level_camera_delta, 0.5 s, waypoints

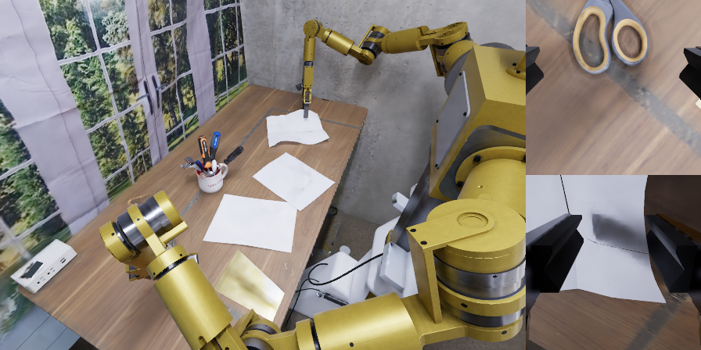R 204 716 1211, 0 96 -26, 2 26 96, 45. L -251 698 372, -9 93 37, 97 0 25, 90. Camera 781, 0 68 73, 100 1 0

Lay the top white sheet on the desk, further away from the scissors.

R502431509500500500501 L500500500500500500501
